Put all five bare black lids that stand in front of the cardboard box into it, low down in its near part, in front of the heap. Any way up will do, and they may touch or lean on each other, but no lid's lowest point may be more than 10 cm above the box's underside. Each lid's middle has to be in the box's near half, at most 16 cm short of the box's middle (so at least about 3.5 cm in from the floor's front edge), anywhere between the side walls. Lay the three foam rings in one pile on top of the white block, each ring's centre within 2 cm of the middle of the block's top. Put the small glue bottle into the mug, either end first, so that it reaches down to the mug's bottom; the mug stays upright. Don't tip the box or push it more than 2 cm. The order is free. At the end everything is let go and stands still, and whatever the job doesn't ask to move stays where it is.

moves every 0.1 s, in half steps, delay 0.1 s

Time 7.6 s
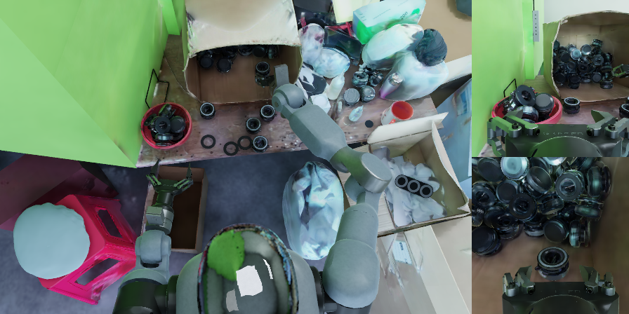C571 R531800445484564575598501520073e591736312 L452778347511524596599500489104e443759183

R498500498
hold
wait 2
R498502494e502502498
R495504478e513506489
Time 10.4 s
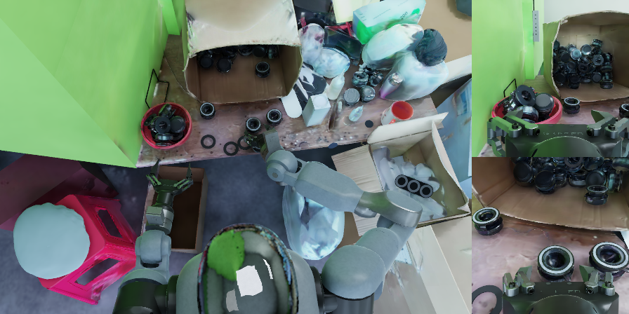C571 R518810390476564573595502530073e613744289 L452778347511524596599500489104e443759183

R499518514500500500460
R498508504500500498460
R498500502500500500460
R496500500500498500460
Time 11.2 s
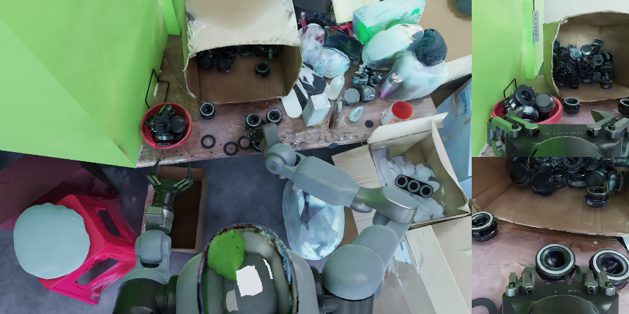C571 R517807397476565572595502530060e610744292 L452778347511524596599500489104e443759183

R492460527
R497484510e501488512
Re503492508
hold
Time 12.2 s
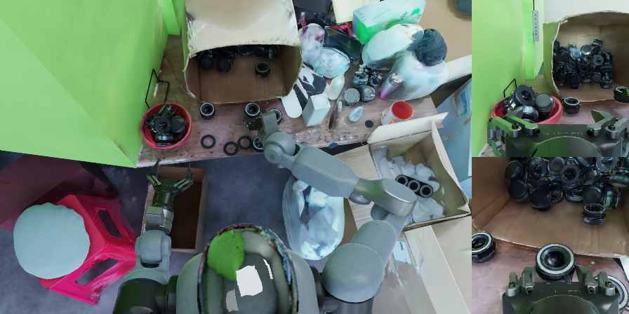C571 R516801403478564573596502528060e608741297 L452778347511524596599500489104e443759183

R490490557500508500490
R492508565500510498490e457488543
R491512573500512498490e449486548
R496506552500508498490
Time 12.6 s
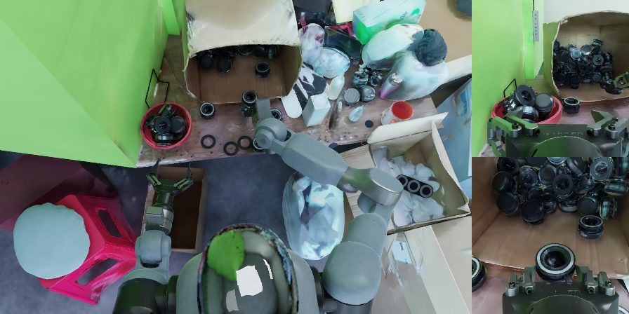C571 R514799415483564575598502521060e599741304 L452778347511524596599500489104e443759183

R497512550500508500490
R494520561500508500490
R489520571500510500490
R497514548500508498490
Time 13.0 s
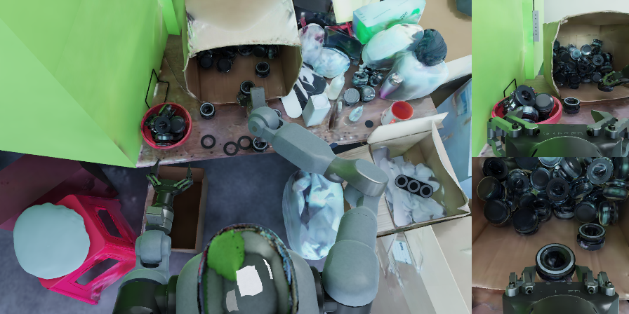C571 R512802427487564576599502515060e590740310 L452778347511524596599500489104e443759183

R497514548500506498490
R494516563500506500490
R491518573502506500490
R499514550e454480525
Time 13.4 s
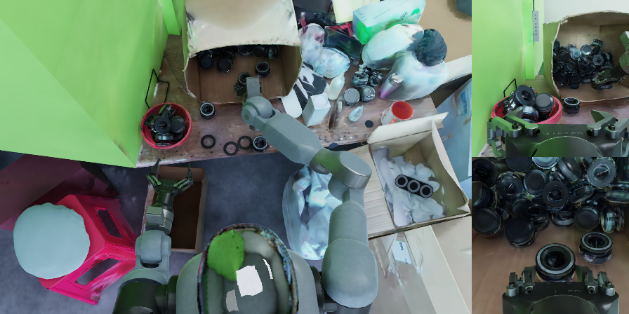C571 R510805438490564576599502511060e578739315 L452778347511524596599500489104e443759183

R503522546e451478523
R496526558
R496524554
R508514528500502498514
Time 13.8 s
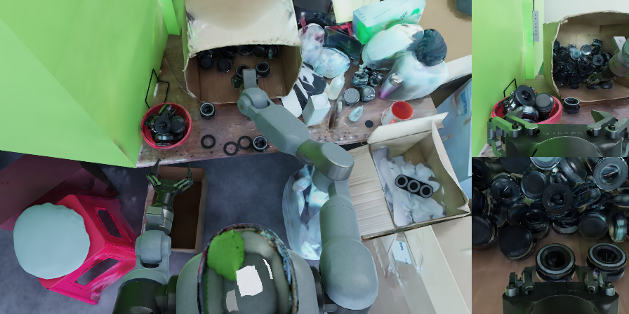C571 R507809450490564577599502511060e568735320 L452778347511524596599500489104e443759183

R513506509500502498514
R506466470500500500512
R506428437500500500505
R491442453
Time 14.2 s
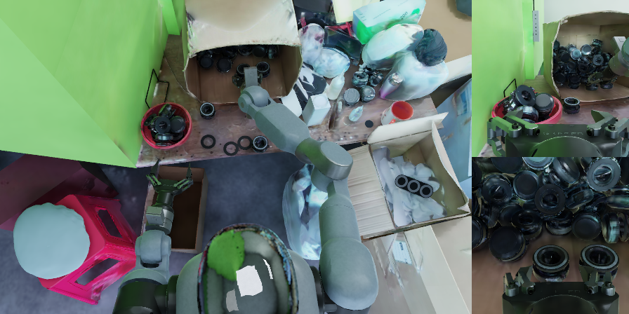C571 R512806447494564576600500508072e568735320 L452778347511524596599500489104e443759183

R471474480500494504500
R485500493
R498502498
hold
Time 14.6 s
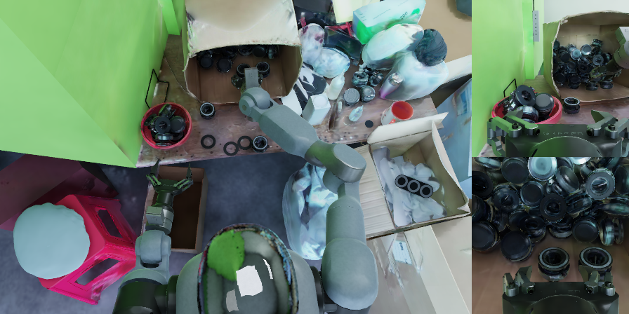C571 R510801443492564577600501510073e576735319 L452778347511524596599500489104e443759183

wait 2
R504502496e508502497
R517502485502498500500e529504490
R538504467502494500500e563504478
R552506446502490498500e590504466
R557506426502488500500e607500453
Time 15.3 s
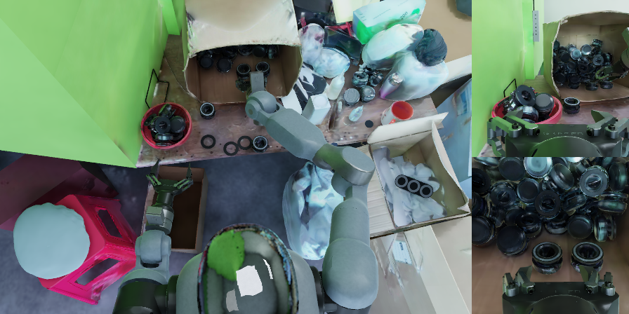C571 R518802438490563577599501513073e587735314 L452778347511524596599500489104e443759183

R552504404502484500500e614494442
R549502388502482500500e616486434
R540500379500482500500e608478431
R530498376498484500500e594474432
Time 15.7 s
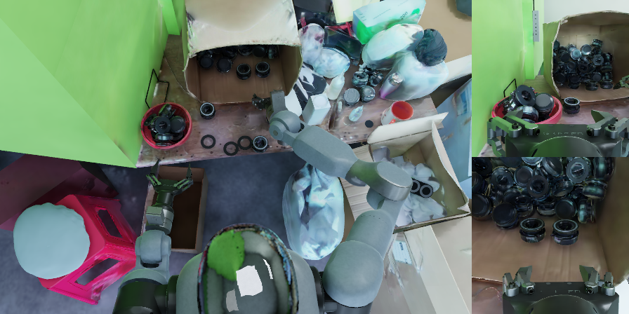C571 R529802420483563576598500521073e606733304 L452778347511524596599500489104e443759183

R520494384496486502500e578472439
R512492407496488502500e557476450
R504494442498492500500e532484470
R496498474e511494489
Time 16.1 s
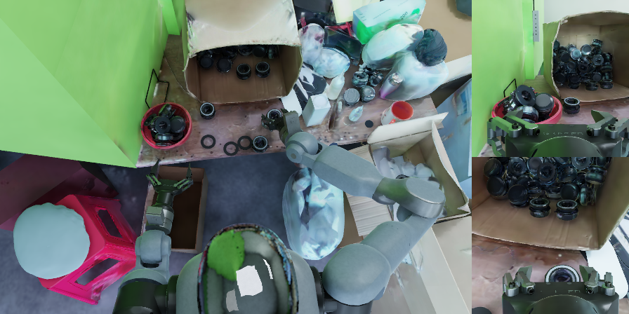C571 R534802401477564573596501529073e621729293 L452778347511524596599500489104e443759183

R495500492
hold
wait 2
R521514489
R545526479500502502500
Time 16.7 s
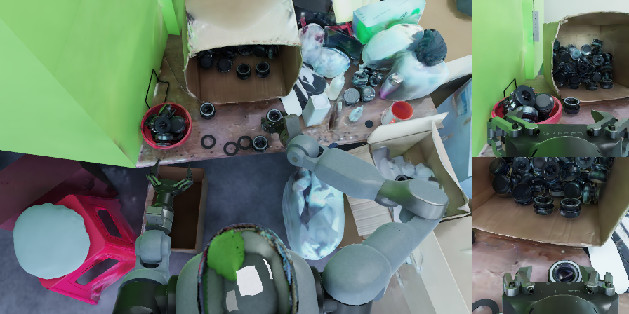C571 R534802398476564573595501530073e622728292 L452778347511524596599500489104e443759183

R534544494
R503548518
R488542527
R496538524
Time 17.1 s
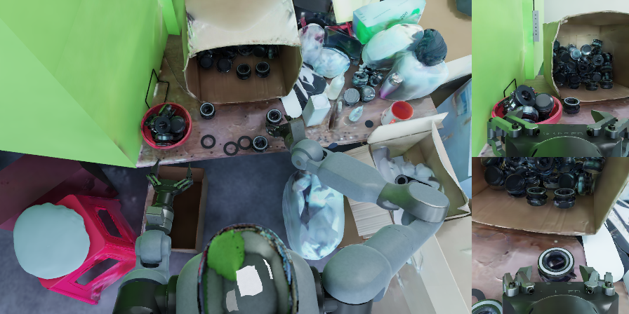C571 R538809399476564573595502530073e623729290 L452778347511524596599500489104e443759183

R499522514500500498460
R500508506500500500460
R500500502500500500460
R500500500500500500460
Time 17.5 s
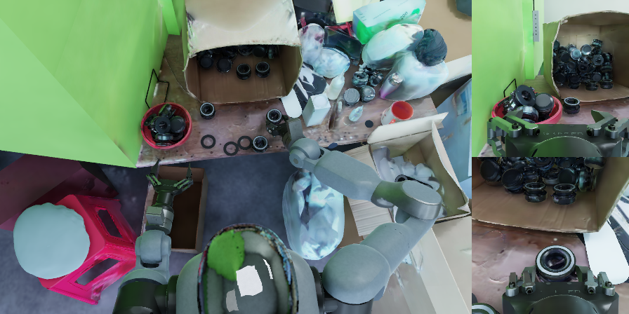C571 R538813401476564573595502530060e620731292 L452778347511524596599500489104e443759183

R495478516500500500460
R492454533500500500460
R491436545
R491434545
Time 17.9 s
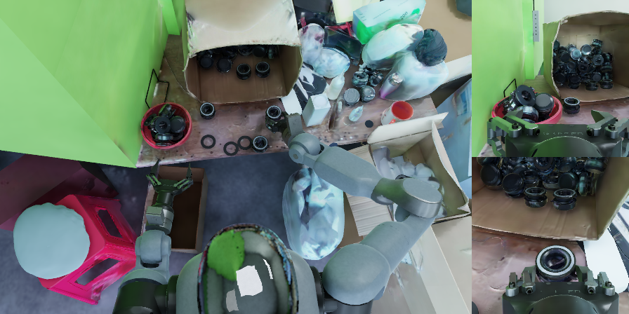C571 R537808404476565572595502530060e620730293 L452778347511524596599500489104e443759183

R494462526
R497484512
hold
hold
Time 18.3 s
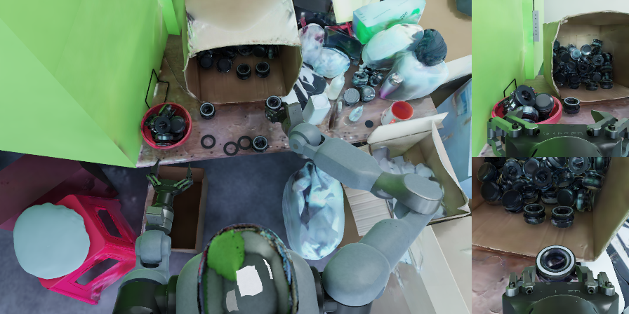C571 R536801409476564573595502530060e618729297 L452778347511524596599500489104e443759183

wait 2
R492502529500506500490
R486504557500512500490
R488500557500510500490
R496502560500508500490
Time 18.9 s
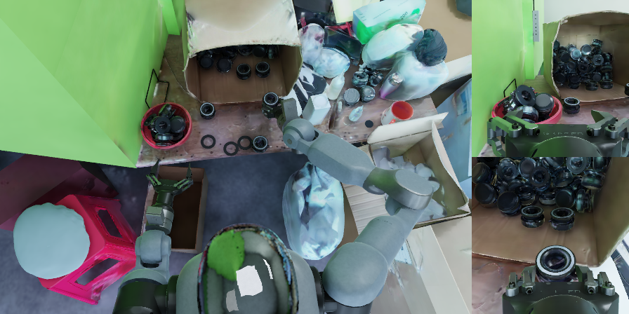C571 R533802416480564574597502525060e612731301 L452778347511524596599500489104e443759183

R495508569500508500490
R487508575502508500490
R497504550502506500490
R499514548
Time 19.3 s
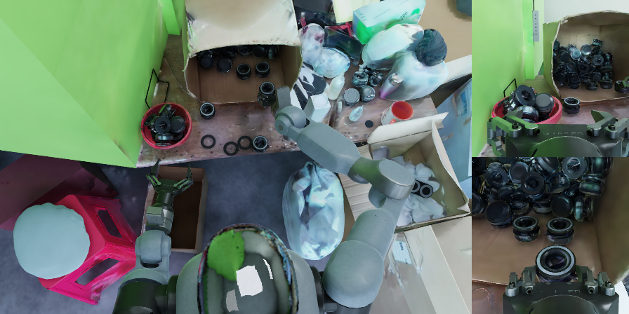C571 R531804427483565574598502521060e604732307 L452778347511524596599500489104e443759183

R496524556
R494522553
R506510528500502498515
R509500511500502498515
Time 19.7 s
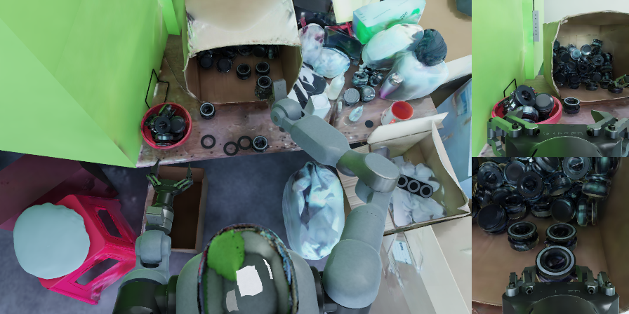C571 R529808436483564575598502521060e597733311 L452778347511524596599500489104e443759183

R508462471500500500512
R514428439
R507442455
R489474483
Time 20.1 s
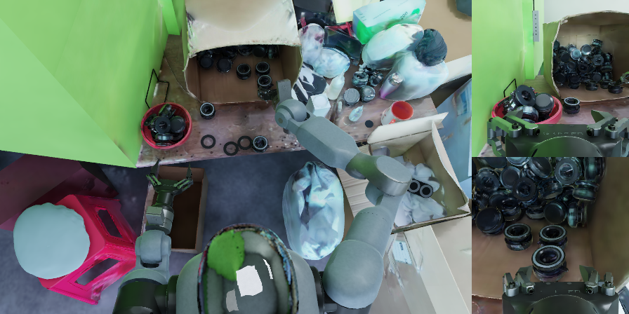C571 R533801430485565575598501519073e603731309 L452778347511524596599500489104e443759183

R492498495
hold
hold
R499504492e504502496
R498510468502498498500e515506485
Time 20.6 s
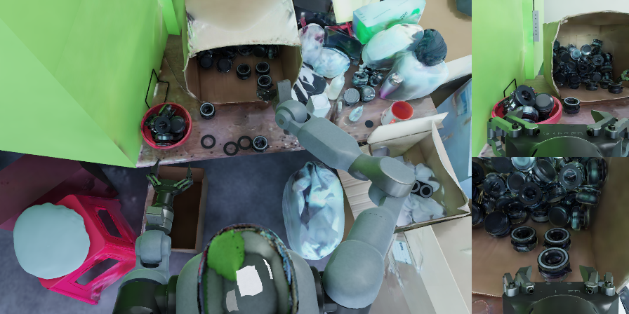C571 R532799429483564575598502520073e605731307 L452778347511524596599500489104e443759183

R496518434502496496500e530508470
R489524399502494496500e541510457
R479522371502490496500e548510447
R476518351500488498500e554506440
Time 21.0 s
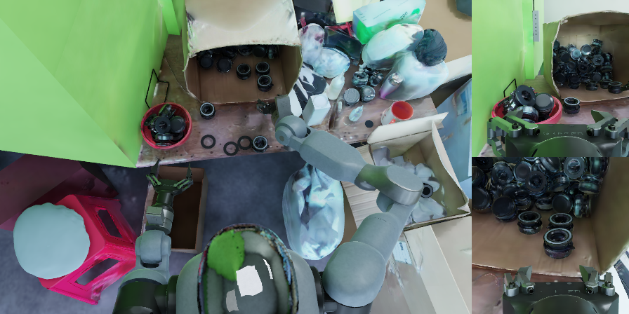C571 R532803414484564575597498522073e611732301 L452778347511524596599500489104e443759183

R473510339500490502500e554500438
R475500337500492504500e552496438
R473490343498492504500e544494443
R479482363496492504500e539490449
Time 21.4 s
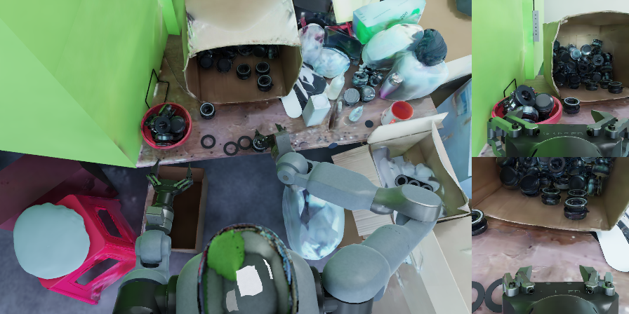C571 R529804384480564575596498527073e621732289 L452778347511524596599500489104e443759183

R483482395496494506500e529490462
R490486437e516492477
R494492472e505498492
R498496494
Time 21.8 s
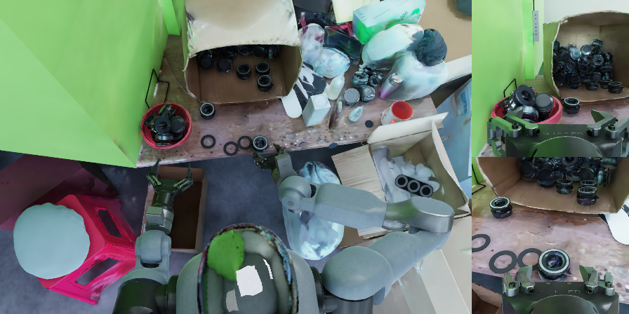C571 R525802365476565572595502530073e627731282 L452778347511524596599500489104e443759183

hold
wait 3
R499516514
R494534526
R492544531
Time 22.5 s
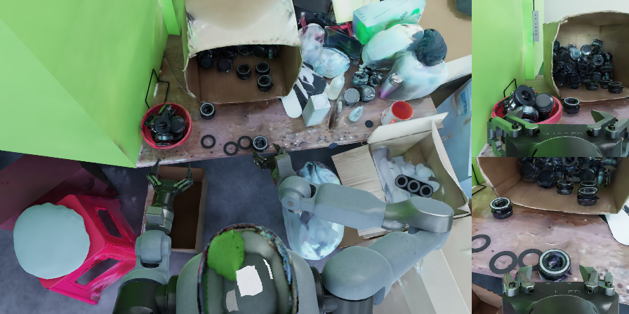C571 R525804368476564573595502530073e626732283 L452778347511524596599500489104e443759183

R492546531
R494540526
R496534522
R497520512500500500460
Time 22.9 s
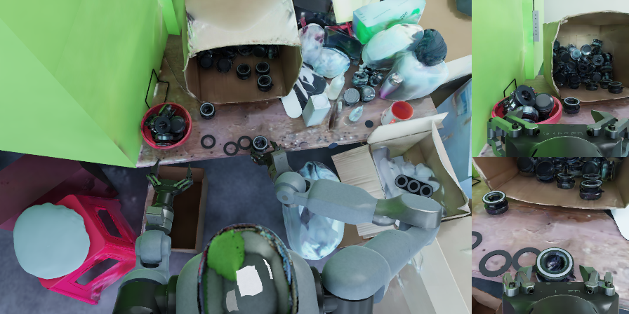C571 R524812373476564573595502530073e622735285 L452778347511524596599500489104e443759183

R498508504500500500460
R496502498500500500460
R496502498500500500460
R493478515500500500460
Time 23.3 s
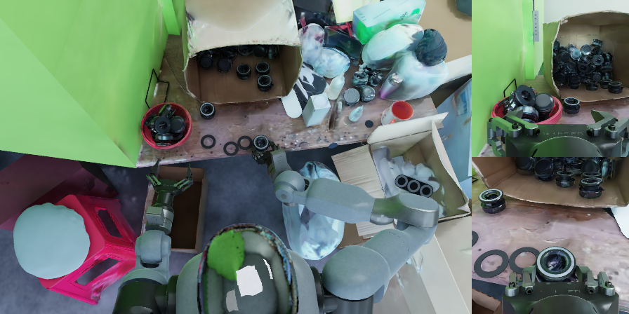C571 R524813374476564573595501530060e621736286 L452778347511524596599500489104e443759183

R492456531500500500460
R489436543
R487434543
R492458527
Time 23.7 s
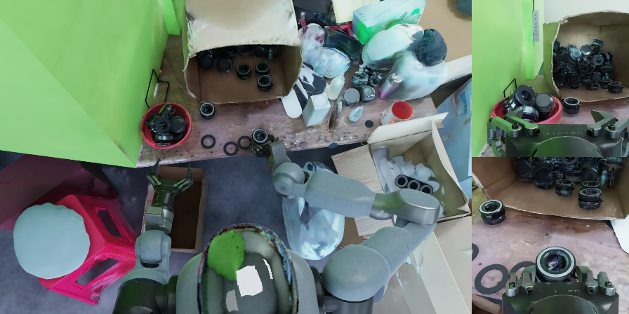C571 R523804380477565573595501530060e621734288 L452778347511524596599500489104e443759183

R495482510
hold
hold
R492500529500508500490
R486502557500516500490
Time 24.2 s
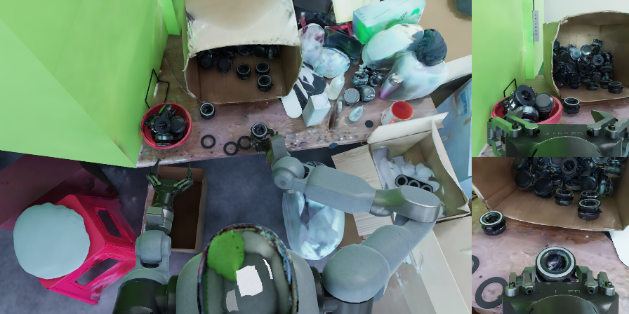C571 R522802382477564573596501529060e619734291 L452778347511524596599500489104e443759183

R485498567500518500490
R491498569500520500490
R489500573500520500490
R487500577500522500490
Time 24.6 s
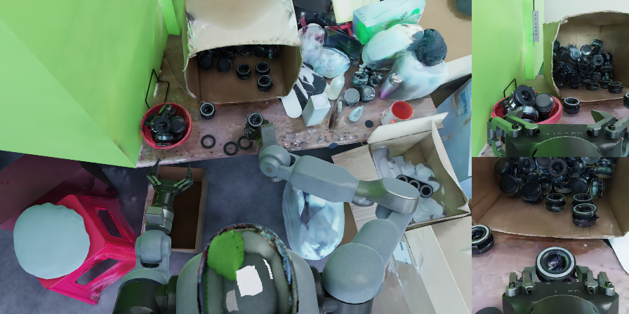C571 R518803394486565575599501517060e609739298 L452778347511524596599500489104e443759183

R494498557502516500490
R492498557502516500490
R492502567500520498490
R485498577500522500490
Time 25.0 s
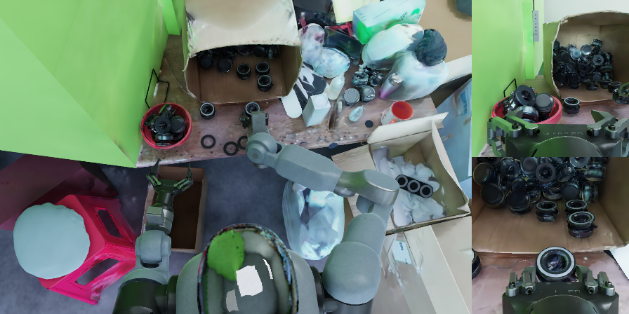C571 R515803408497565576600501503060e596742305 L452778347511524596599500489104e443759183

R496498556500516500490
R498504556500512500490
R494508567500512500490
R487508575502514500490
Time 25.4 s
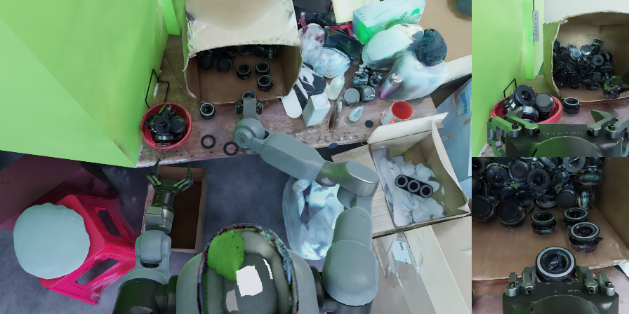C571 R513804418504565576600501494060e585743310 L452778347511524596599500489104e443759183

R496504556502510500490
R498516552
R496524560
R496524556
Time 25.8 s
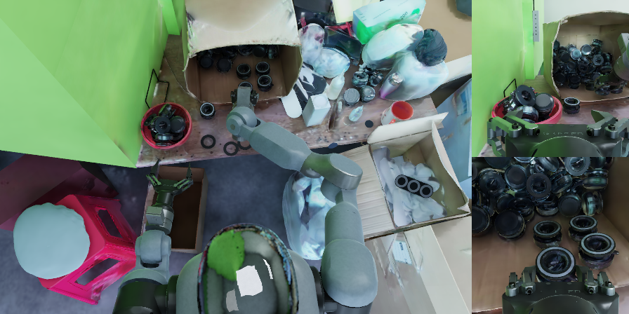C571 R510807430507564576599502490060e574742315 L452778347511524596599500489104e443759183

R504512532500504498515
R509502511500504498515
R500462470500500500512
R494426438e558488498
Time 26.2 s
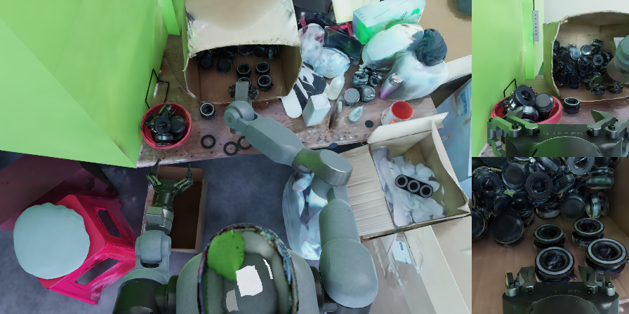C571 R510808434509565576599500488071e569740317 L452778347511524596599500489104e443759183

R485440455e540488501
R481472485
R496498498
hold
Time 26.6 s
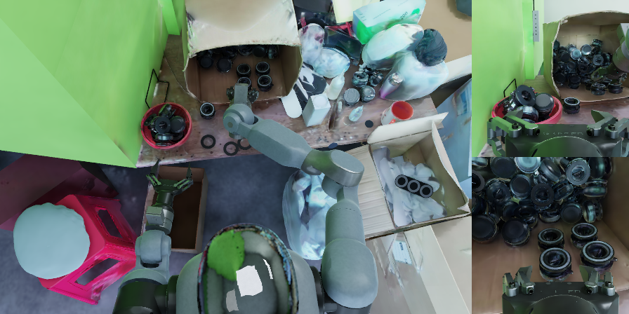C571 R509799427507564576599501489073e576739316 L452778347511524596599500489104e443759183

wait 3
R486498497502494500500e504500500
R443494482504472500500e516496499
R393494453504446500500e532492496
R366498417502432500500e542490495
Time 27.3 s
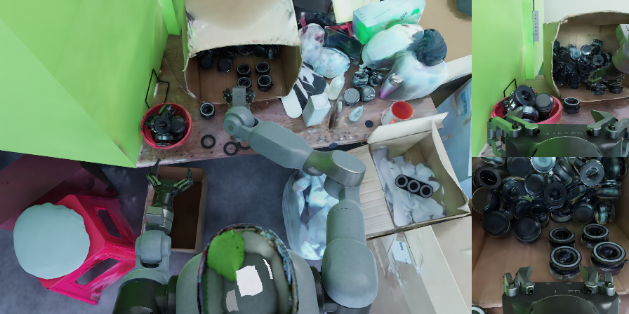C571 R498799423493563577600501509073e579738316 L452778347511524596599500489104e443759183

R368506389500430500500e542488493
R392512381496440500500e538488493
R436512410496462498500e524492496
R473500462500484500500e510496499
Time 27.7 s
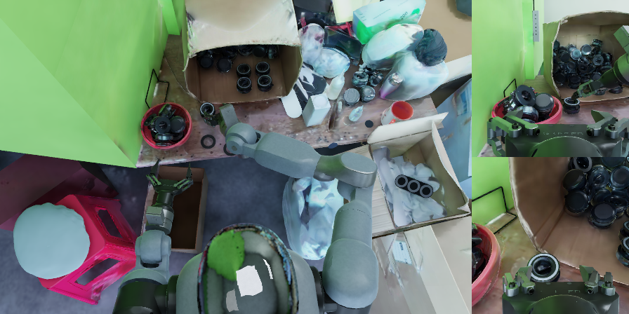C571 R478802404465564568589502545073e585737315 L452778347511524596599500489104e443759183

R491496493
hold
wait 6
R495516510
R487534521500498498500
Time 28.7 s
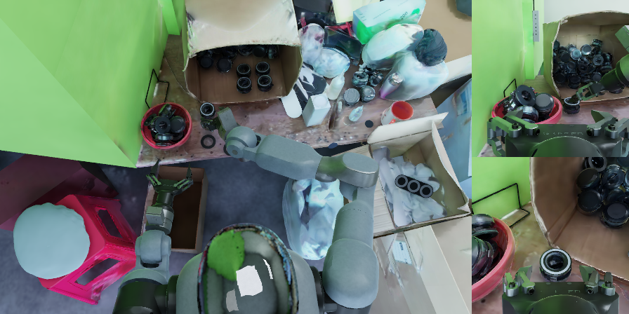C571 R475802402461564567587502549073e585737315 L452778347511524596599500489104e443759183

R488546527
R490546529
R494540526
R493536518
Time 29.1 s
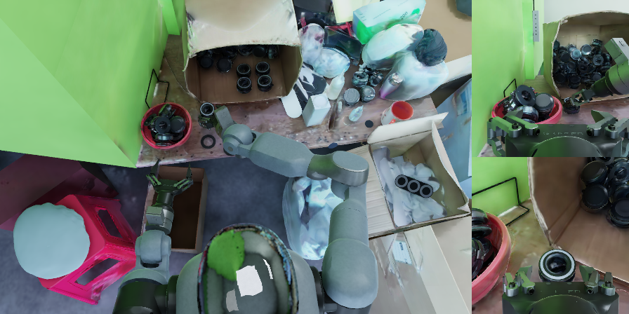C571 R472809407461564566587501550073e580738316 L452778347511524596599500489104e443759183

R499522510498500500460
R500510502498500500460
R502502500500500500460
R502502500500500500460
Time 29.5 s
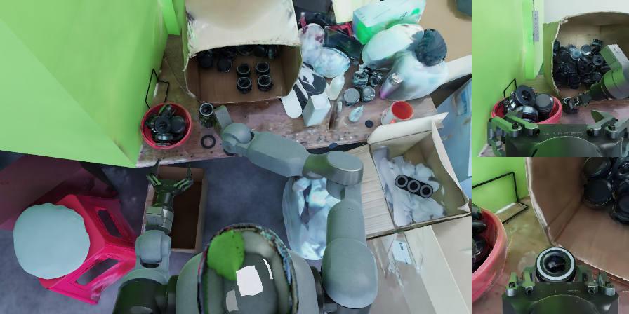C571 R471812408461564566587502550060e577738316 L452778347511524596599500489104e443759183

R502476500500500500460
R502450500500500500460
R498430502
R496426502
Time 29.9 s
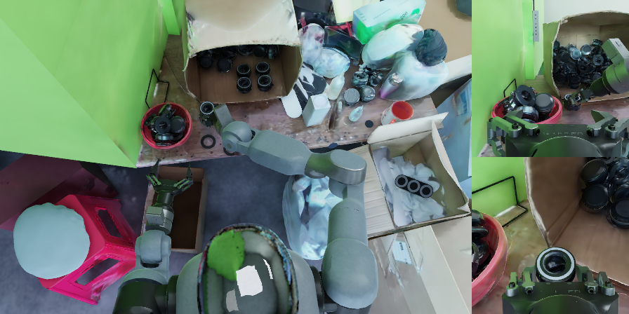C571 R472807408461565566587501550060e579737317 L452778347511524596599500489104e443759183

R498456500e509474511
R498482500e503484508
hold
hold
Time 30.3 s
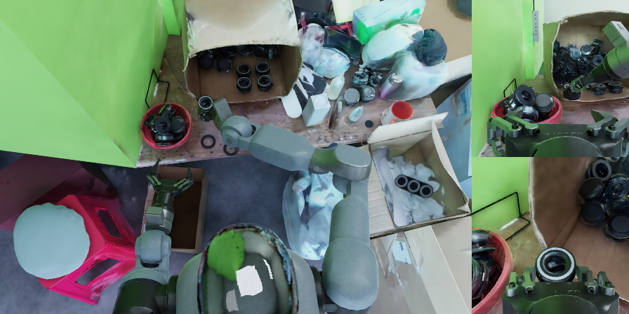C571 R471799409461564566586501550060e580733319 L452778347511524596599500489104e443759183

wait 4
R516506523500516500490
R533510546500532498490
R534510556500538500490
R534508558500540502490
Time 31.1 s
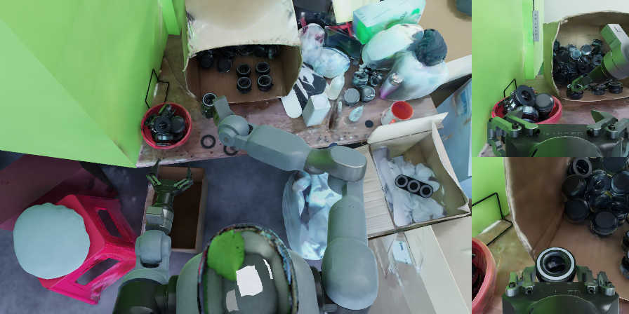C571 R477801416474564572594501534060e575735319 L452778347511524596599500489104e443759183

R538512560498538500490
R540514559498534500490
R531510546500524500490
R531520542500512500490
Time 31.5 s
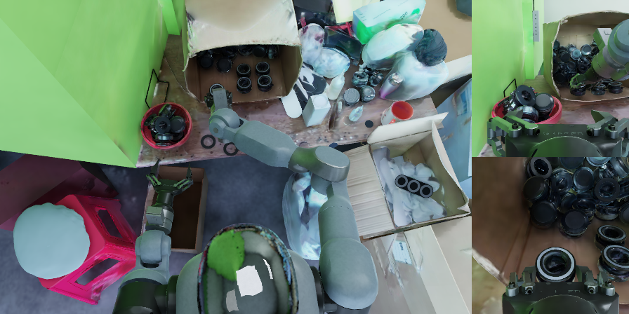C571 R484803425489565575599501513060e566737319 L452778347511524596599500489104e443759183

R529530546
R533528544
R520514525502504498515
R505504508502502500515e492488507
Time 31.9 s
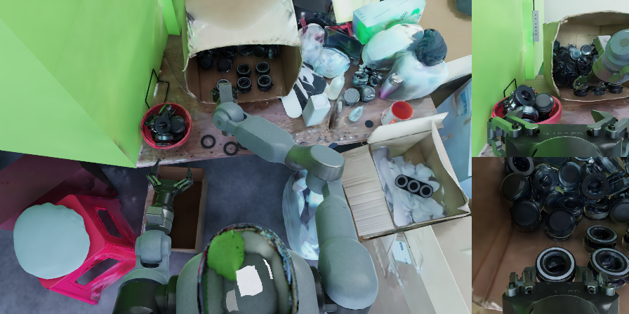C571 R489808433492565576600501509060e564737320 L452778347511524596599500489104e443759183

R498464468500500500513e534486506
R504424440500500498505
R491438457
R479472481502494504500
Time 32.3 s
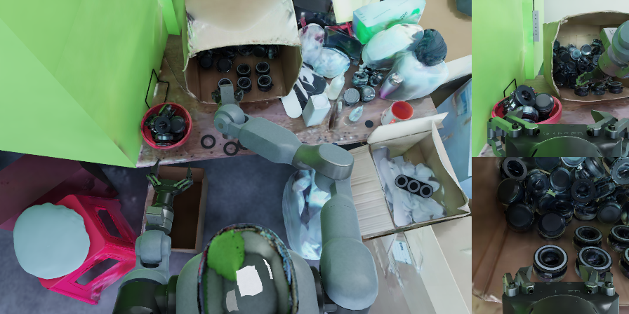C571 R492801427495565576600500507073e569735320 L452778347511524596599500489104e443759183

R494498496
hold
hold
hold
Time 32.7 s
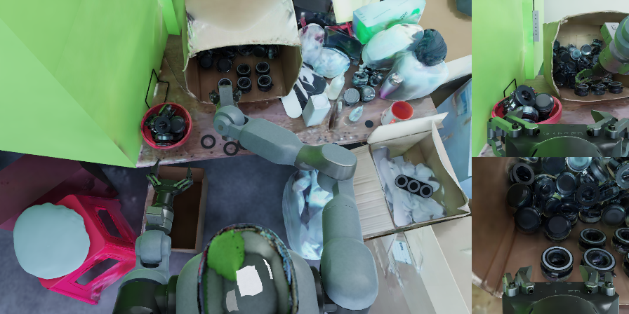C571 R490799425493565576600501509073e571735320 L452778347511524596599500489104e443759183

hold
R486508475494498500500e500500500
R455528405480492499500e504502498
R426544321464482496500e510506495
R414546267457472493500e512508493
R432534272461470493500e512508493
